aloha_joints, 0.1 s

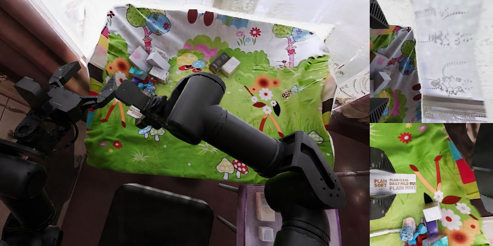R joints -70 -20 70 -102 -71 73 2, 417 118 204, 10 49 -86, 98 -22 -1, 34. L joints 6 9 13 -155 13 69 -9, 487 237 351, 96 -13 -26, -14 -99 -2, 108. Camera 243 -72 856, 27 6 -96, 25 -97 1
[0.099, 0.159, 0.229, -2.712, 0.224, 1.210, -0.155, 1.00, -1.224, -0.357, 1.214, -1.783, -1.246, 1.268, 0.027, 0.32]

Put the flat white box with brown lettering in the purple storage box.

[0.099, 0.159, 0.229, -2.712, 0.224, 1.210, -0.155, 1.00, -1.243, -0.387, 1.220, -1.810, -1.293, 1.263, 0.005, 0.13]
